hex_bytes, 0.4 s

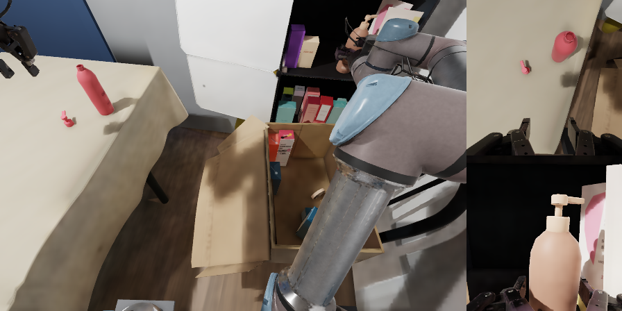R 444 462 808, 18 18 97, 98 0 -18, 71. L -500 298 449, -2 100 -3, 100 2 9, 53. Camera 559, -2 82 57, 100 2 0

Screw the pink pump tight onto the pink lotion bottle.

7EF8136E480080080030A800800800800800800675
